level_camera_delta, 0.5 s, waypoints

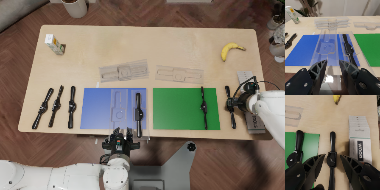R 408 800 211, -2 94 34, 100 0 4, 42. L -97 792 83, -1 66 75, 100 2 -1, 31. Camera 854, -1 96 29, 100 1 0

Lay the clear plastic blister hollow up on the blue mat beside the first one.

R499529527500501500501 L500518496499500500499
